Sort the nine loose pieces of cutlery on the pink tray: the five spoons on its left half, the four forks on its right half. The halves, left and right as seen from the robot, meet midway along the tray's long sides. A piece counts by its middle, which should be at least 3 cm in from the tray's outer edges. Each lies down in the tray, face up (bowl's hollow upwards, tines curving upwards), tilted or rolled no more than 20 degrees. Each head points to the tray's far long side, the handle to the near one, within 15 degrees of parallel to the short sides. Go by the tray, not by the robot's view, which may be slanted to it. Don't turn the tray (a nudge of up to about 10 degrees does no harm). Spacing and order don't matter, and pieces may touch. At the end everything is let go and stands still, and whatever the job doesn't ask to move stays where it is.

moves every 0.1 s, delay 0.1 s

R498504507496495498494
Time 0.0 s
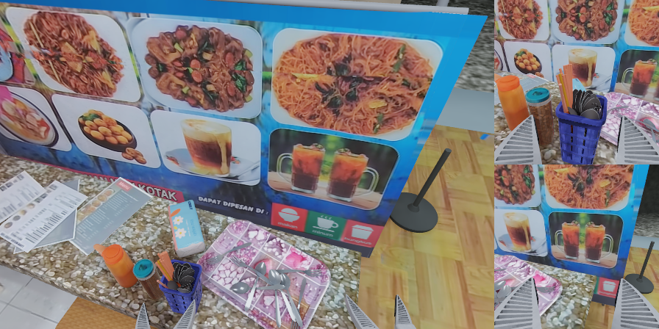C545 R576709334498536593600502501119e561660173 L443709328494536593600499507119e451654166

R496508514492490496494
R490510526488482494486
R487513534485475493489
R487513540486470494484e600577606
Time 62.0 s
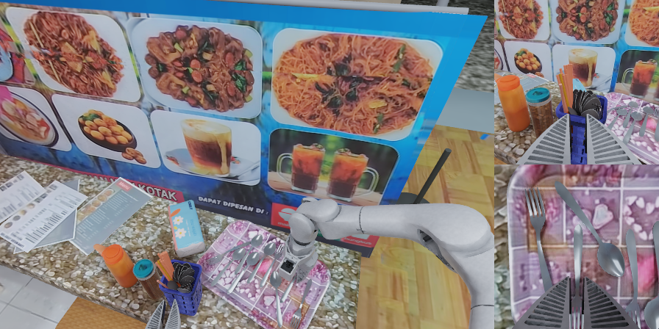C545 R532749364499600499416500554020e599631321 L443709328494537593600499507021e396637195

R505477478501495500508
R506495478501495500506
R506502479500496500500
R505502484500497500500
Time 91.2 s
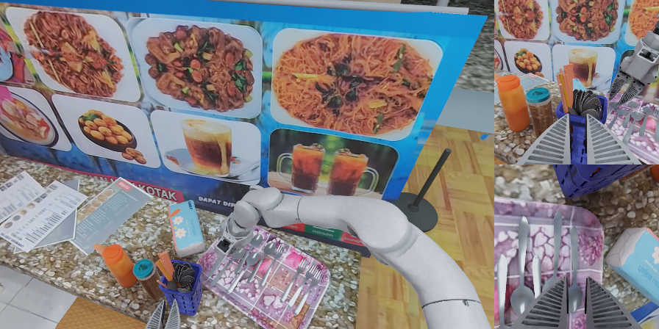C545 R476739386473595517421468551028e567632326 L443709328494537593600499507021e396637195

R534479489500501497513e533480498
R528485491500502498507
R524486493501501498513
R523488493501501498512
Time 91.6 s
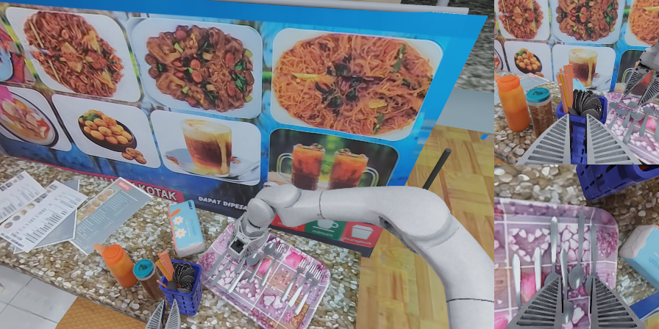C545 R488733380476596517420471552046e579623327 L443709328494537593600499507021e396637195

R520488495500501498506
R517490496
R513492497
R511494498500501499507
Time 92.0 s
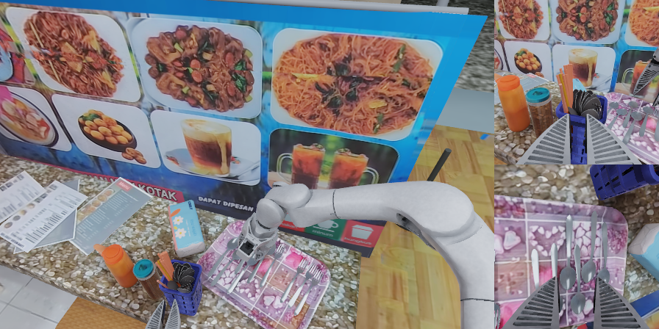C545 R495729377478596517419473552053e585618325 L443709328494537593600499507021e396637195

R509494499501501499507
R508495498
R507495499500501499500e505500498
R506496500e504501499
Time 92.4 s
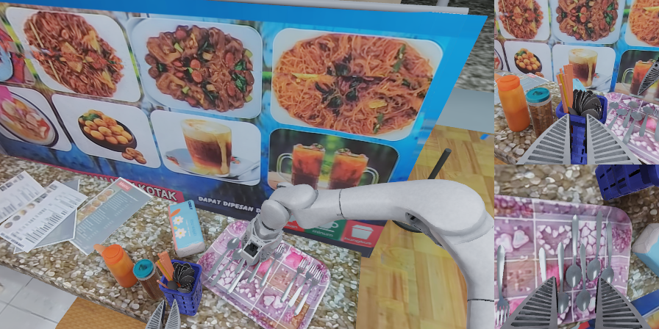C545 R498728376480596517419474552059e587617325 L443709328494537593600499507021e396637195

R505497500
R506498499
R505497500
R504497502
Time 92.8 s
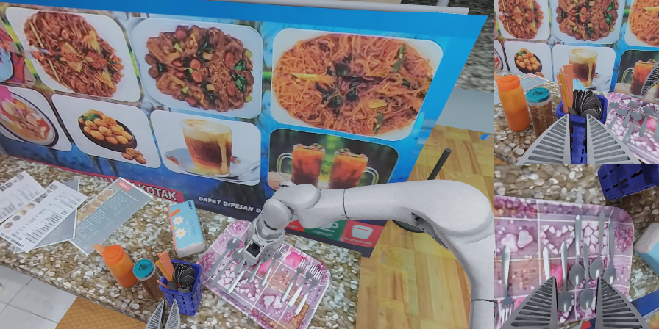C545 R499727375480597516419474552059e589617324 L443709328494537593600499507021e396637195

R503498503
R502498502
R502498502
R502498502
R501499502
hold
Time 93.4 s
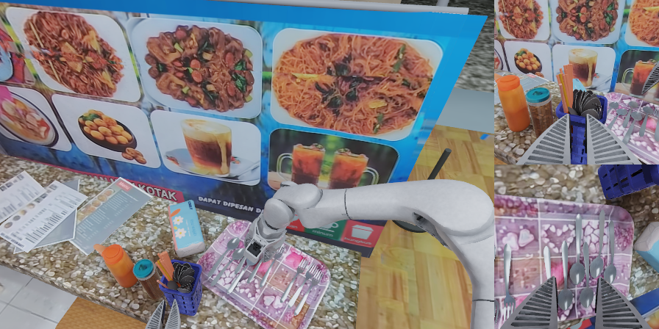C545 R500727375480597517419474553059e589616324 L443709328494537593600499507021e396637195

hold
hold
hold
hold
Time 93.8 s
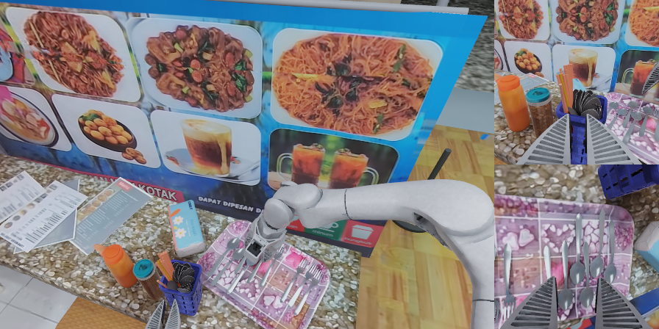C545 R500727375480597517419474553059e589616324 L443709328494537593600499507021e396637195

hold
hold
hold
hold
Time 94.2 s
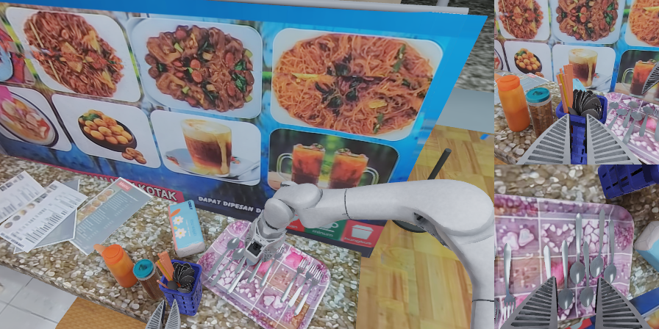C545 R500727375480597517419474553059e589616324 L443709328494537593600499507021e396637195

hold
hold
hold
hold
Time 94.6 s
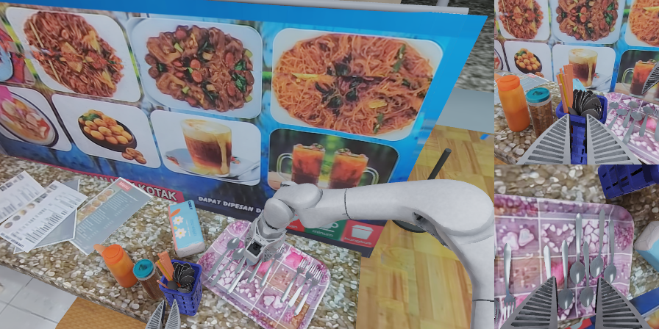C545 R500727375480597517419474553059e589616324 L443709328494537593600499507021e396637195

done
